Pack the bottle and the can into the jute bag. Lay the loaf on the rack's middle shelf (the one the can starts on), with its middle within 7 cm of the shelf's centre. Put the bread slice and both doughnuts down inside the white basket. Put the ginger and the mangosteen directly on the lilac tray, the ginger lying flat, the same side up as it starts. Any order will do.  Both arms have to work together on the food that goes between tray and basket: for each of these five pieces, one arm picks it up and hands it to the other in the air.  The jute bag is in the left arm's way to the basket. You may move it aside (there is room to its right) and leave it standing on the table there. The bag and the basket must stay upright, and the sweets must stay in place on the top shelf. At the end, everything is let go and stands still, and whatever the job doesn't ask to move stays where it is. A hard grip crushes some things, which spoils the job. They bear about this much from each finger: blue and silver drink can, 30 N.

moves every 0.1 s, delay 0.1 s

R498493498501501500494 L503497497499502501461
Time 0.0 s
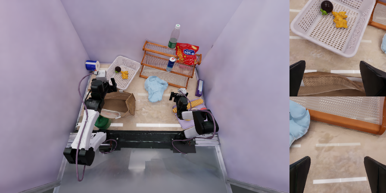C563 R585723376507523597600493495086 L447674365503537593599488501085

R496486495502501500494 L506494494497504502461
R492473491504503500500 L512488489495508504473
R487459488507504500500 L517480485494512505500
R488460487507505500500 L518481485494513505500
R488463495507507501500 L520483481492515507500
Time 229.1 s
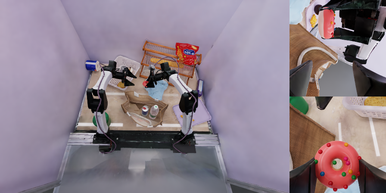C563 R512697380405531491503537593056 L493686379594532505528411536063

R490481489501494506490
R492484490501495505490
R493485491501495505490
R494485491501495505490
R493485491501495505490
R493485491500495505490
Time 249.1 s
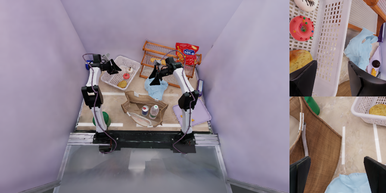C563 R519684380404525485495536593085 L456701416567552553566425490048

L500504500
L500504500
L500504500
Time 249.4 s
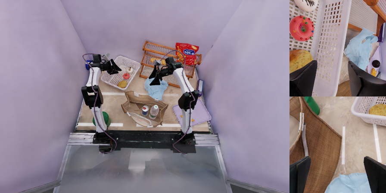C563 R519684380404525485495536593085 L456701416567552553566425490048

L500504500
L500504500
done
